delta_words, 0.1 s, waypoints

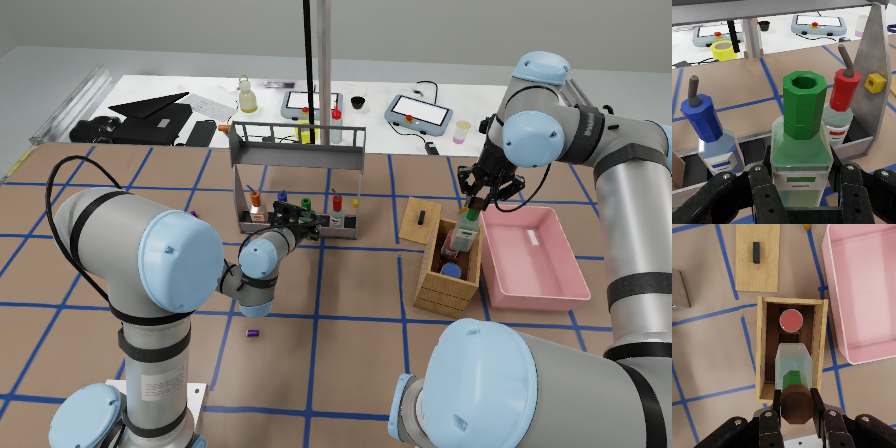R 327 589 537, 0 100 0, 97 0 -25, 29. L -76 805 662, 28 52 81, 94 0 -33, 47. Camera 949, 1 78 63, 100 -1 0

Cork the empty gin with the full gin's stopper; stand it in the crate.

R right 0 tipaway 0 close 29 L right 6 up 9 away 41 tipaway 2 ccw 14 close 40
